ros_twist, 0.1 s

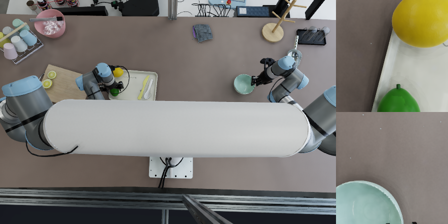R 449 -532 63, 0 21 -98, -2 -98 -21, 34. L 403 376 41, 0 0 -100, 17 -99 0, 78. Camera -163 19 1561, 27 0 -96, 1 -100 0

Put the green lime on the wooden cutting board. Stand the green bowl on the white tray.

right_twist: {linear: {x: -0.002, y: -0.003, z: 0.004}, angular: {x: 0.00, y: 0.00, z: 0.00}}
right_gripper: {position: 0.034}
left_twist: {linear: {x: -0.004, y: -0.001, z: 0.003}, angular: {x: 0.00, y: 0.00, z: 0.00}}
left_gripper: {position: 0.078}
